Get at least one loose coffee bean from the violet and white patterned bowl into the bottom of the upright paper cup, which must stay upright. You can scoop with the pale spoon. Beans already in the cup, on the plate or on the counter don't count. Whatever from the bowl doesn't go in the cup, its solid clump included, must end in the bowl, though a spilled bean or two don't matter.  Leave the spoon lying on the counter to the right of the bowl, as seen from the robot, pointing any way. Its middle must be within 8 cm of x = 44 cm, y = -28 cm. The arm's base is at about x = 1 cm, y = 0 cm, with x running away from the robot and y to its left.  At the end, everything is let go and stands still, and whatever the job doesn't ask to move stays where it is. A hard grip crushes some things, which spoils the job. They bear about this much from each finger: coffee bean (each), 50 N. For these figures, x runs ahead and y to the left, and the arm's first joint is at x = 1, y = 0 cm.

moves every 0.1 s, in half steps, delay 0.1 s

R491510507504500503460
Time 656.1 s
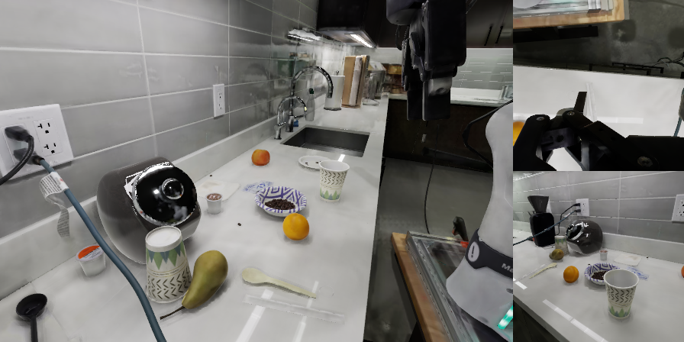C523 R551517320511596476463482409088e663456332

R482522511505500505460
R464542525511498510460
R450562535516498515460
R447568540520496515460
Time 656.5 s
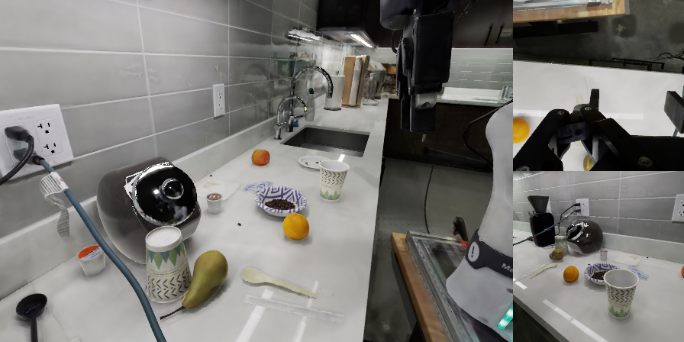C523 R547521321507597478463482409057e662455332

R447574542522496516468
R446574546522496516477
R444574550522496516486
R443576552522496516500
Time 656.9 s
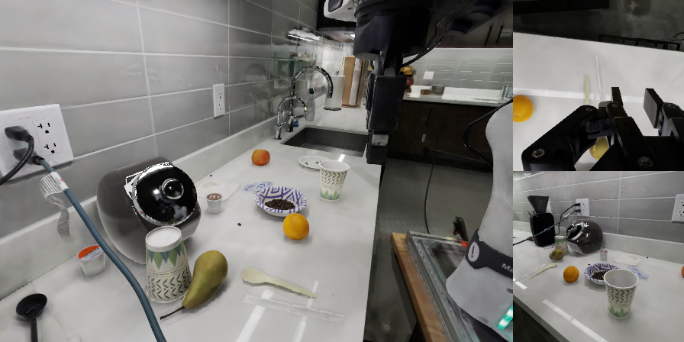C523 R539531326500599487465488407025e659453332

R443578552522496517500
R446580550524496518500
R448582551524496516500
R450584549522496516500
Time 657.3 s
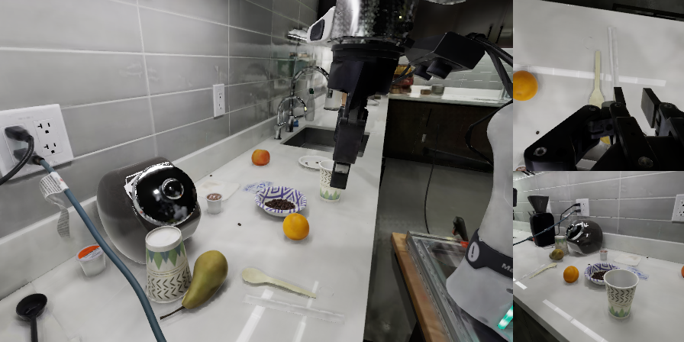C523 R531543332491600496466494406025e654451330

R453580545520496513500
R455580544515498510500
R455582542511500506500
R462570537508502503500
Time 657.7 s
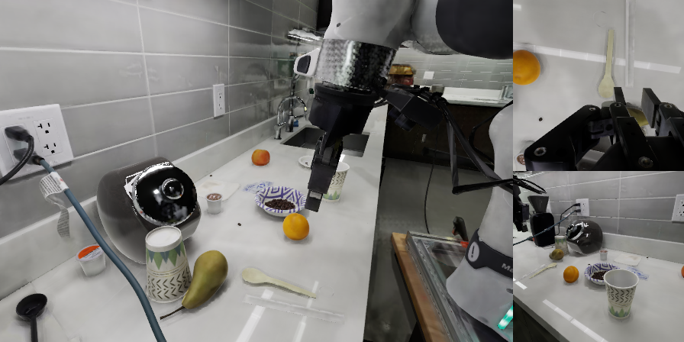C523 R524554336485599503468498405025e646449330

R462576535
R461578532
R465572529504504499500
R468570525
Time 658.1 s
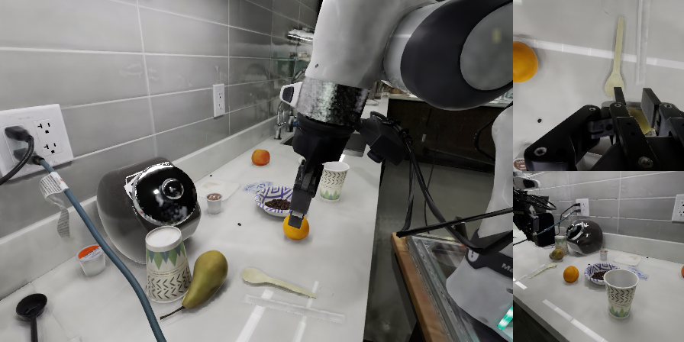C523 R520565340485599504467499406025e635446331

R472562522
R473552518
R473542516
R476532514
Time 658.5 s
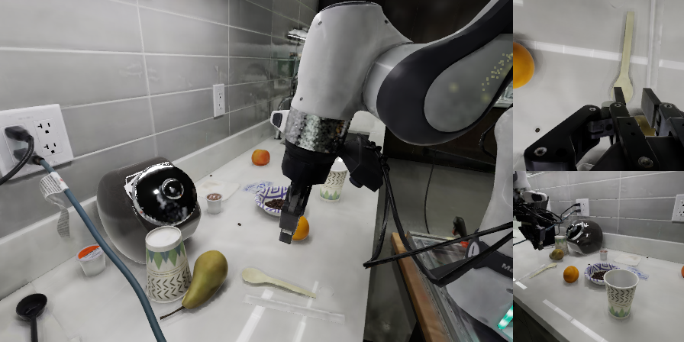C523 R517574343486599505466500406025e625444334

R478522513
R480516511
R480514511
R480514509
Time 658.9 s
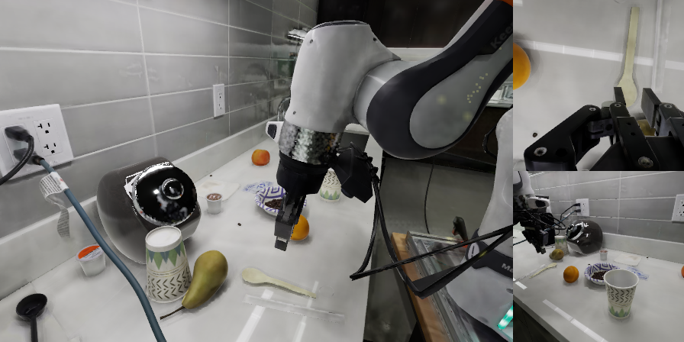C523 R516577343486599505466500406025e619444335

R482516509502504502500
R482516509
R484512510
R486506510
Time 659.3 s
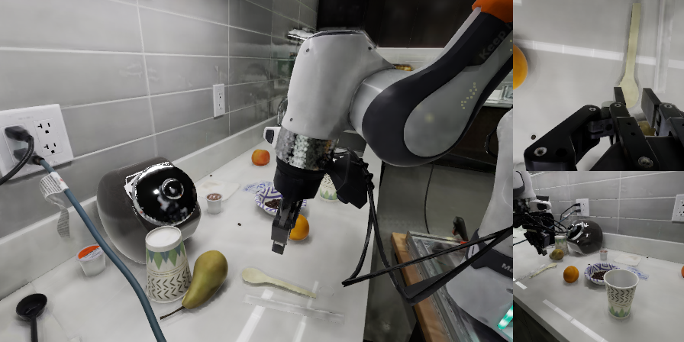C523 R515580344486599504465499406025e616444336

R487502508
R489498506
R489496506
R489496506
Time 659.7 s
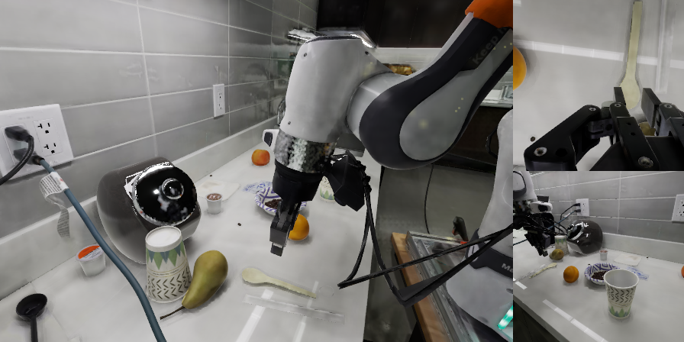C523 R515580344486599505465499406025e615444337

R491498507
R493500503
R498500502
hold
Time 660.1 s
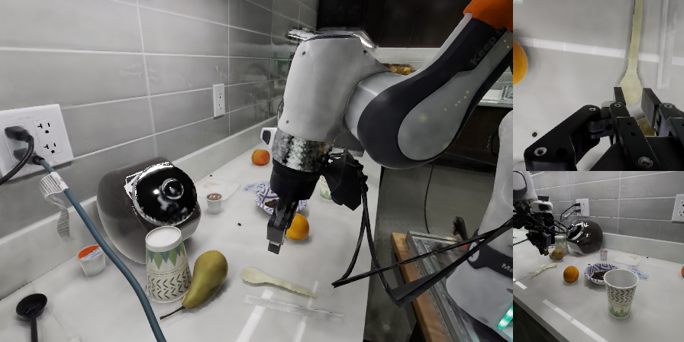C523 R513580345485599505464500407025e614445337

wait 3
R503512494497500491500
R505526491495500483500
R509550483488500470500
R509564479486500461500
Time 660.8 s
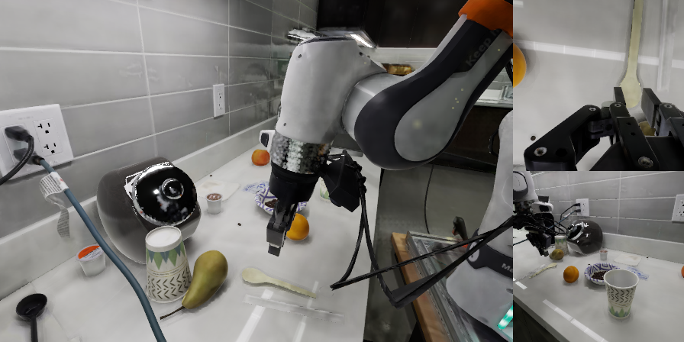C523 R514582344490599504464500407025e611445338

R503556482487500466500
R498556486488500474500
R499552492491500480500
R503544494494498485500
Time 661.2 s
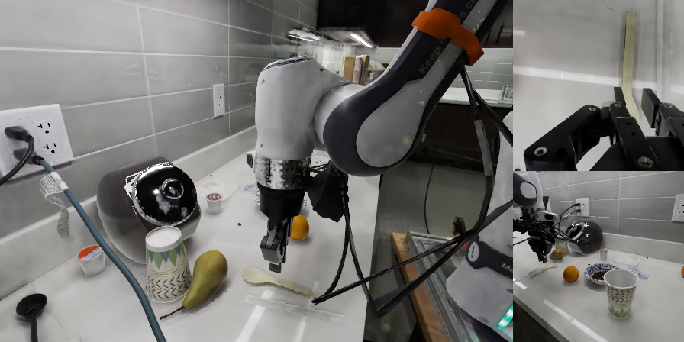C523 R514591341503600498464499407025e601447343

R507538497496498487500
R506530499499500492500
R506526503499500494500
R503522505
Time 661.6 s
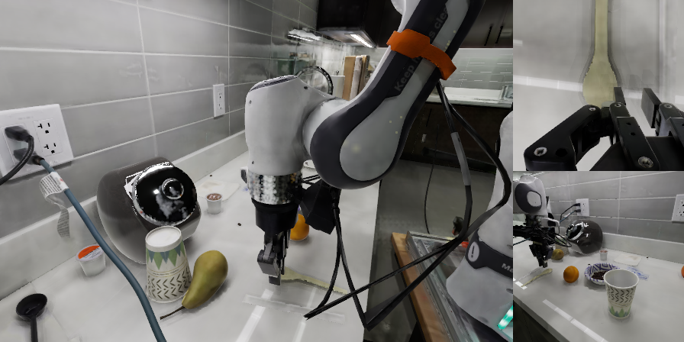C523 R515596340507600497465499406025e595449345

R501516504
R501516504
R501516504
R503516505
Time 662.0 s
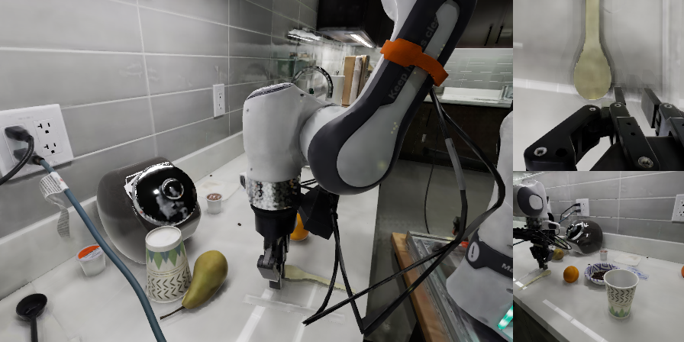C523 R515598340508600496465499406025e593450347

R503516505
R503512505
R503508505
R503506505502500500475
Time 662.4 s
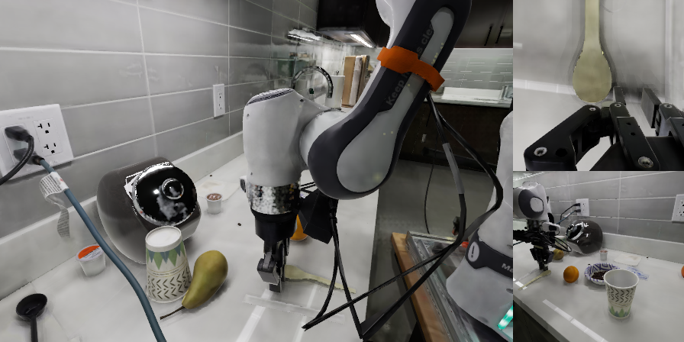C523 R515600340508600496465499406025e591450347

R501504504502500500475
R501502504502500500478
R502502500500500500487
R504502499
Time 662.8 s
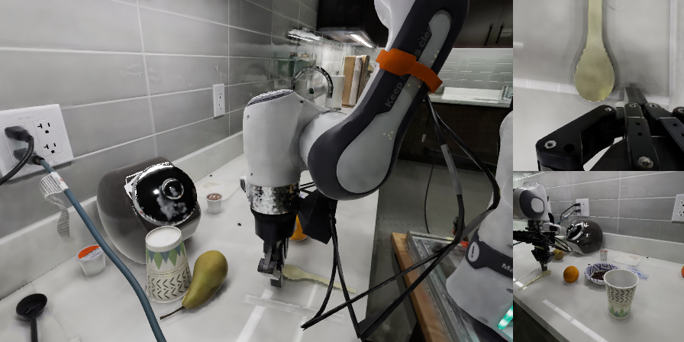C523 R515600342508600497465500406000e591450347

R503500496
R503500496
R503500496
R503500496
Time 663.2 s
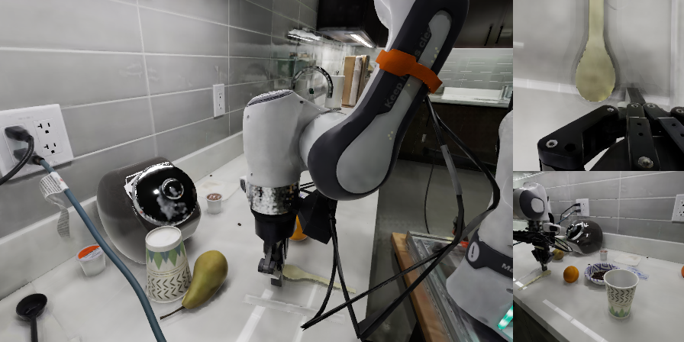C523 R515600341508600497465500406000e591450347

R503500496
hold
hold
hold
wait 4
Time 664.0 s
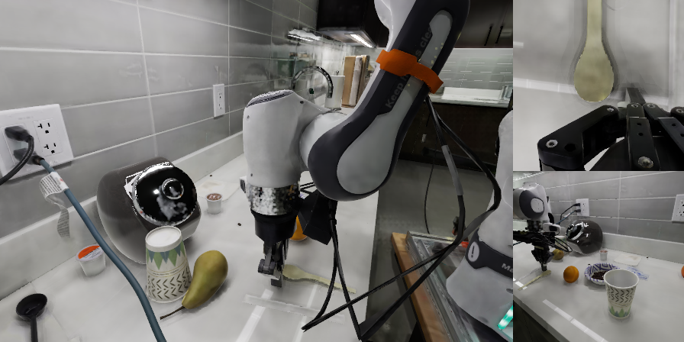C523 R515600341508600497465500406000e591450347

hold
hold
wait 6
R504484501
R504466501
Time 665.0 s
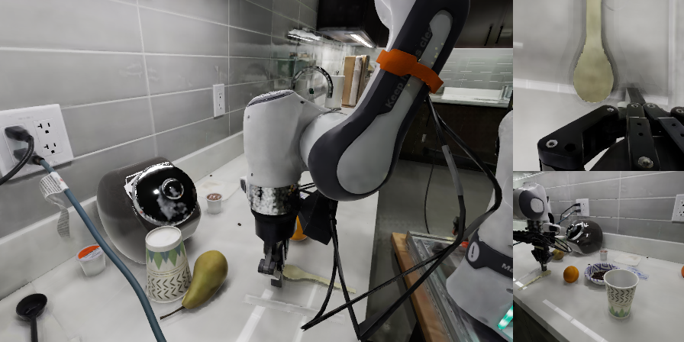C523 R515600341508600496464499407000e592450347

R528444504500500498525
R551424508502500498525
R569432513504498499523
R575448514504498501513
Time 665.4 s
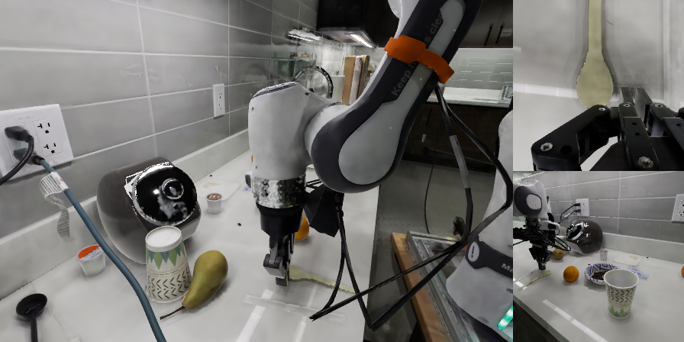C523 R520595341509599495464498407020e598448344

R573466515504498501505
R563478512
R547484509
R529484509
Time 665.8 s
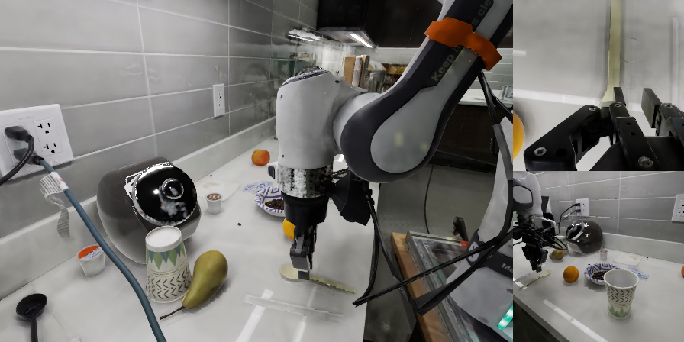C523 R530593342510599496464499407025e607445340

R519488507
R511490506
R510492503
R506494503
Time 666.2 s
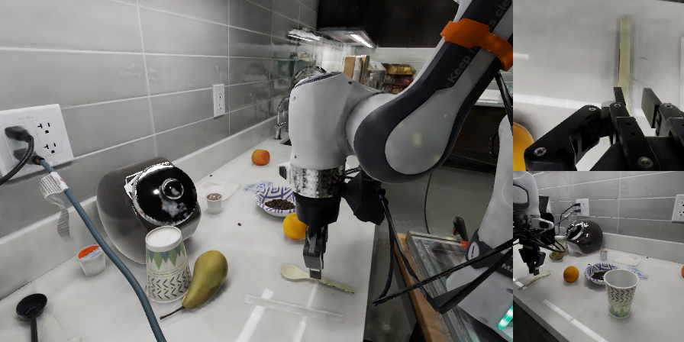C523 R535594343510599496464500407025e610445339

R506496503
R503494505
R497492504
R491488503
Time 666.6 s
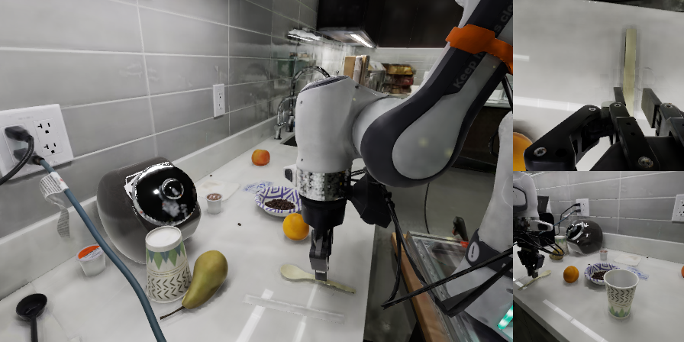C523 R537595343510599496464500407025e611445338

R488486502
R486486502
R486486502
R488486500
R490490500
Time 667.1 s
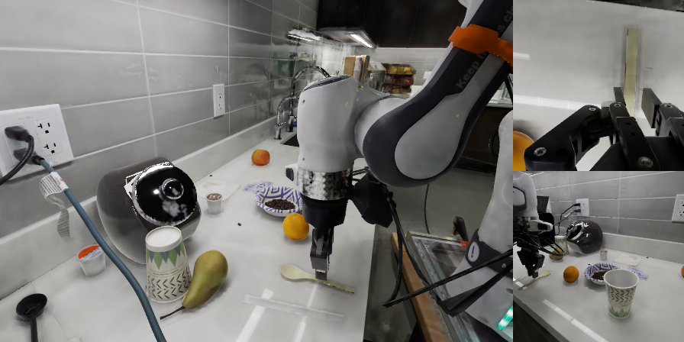C523 R537594343509600496465500406025e612445338

R494494499
hold
hold
hold
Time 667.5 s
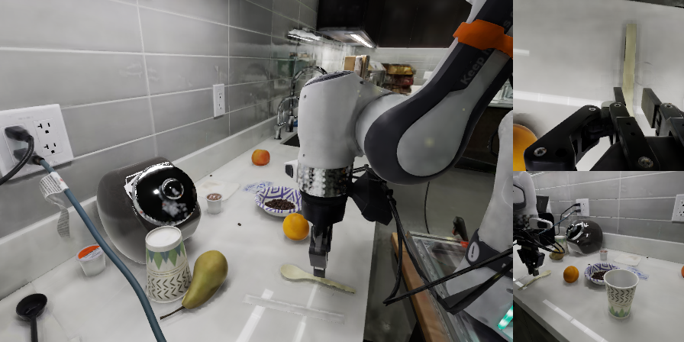C523 R536593343508600497465500406025e613445338

hold
R500514500
R500524500
R500528500
R498534502
R496534501
R495530503
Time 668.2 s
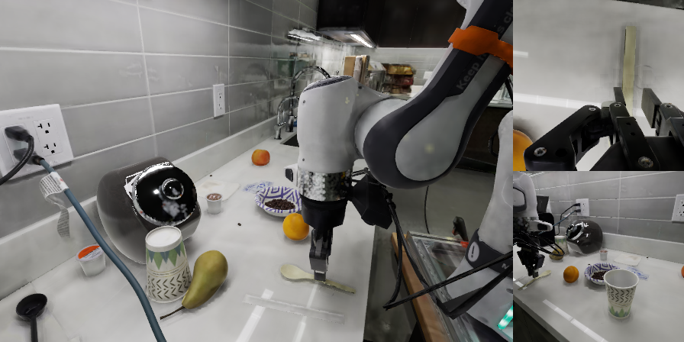C523 R536596343509600496465499406025e611445339

R497528506
R497526508
R497526508
R497526508
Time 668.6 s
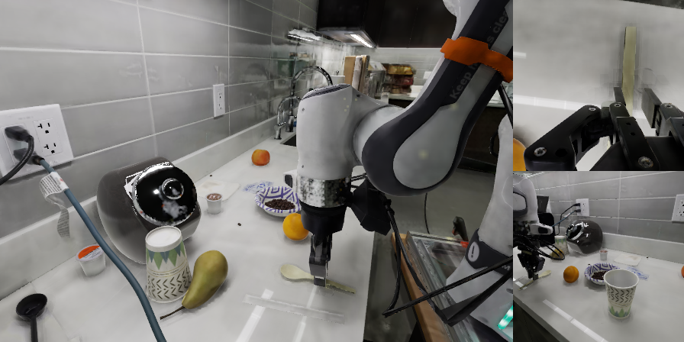C523 R536598342509600495465499406025e608445340

R497522508
R497518508
R497514508504502501475
R497512510504502501475
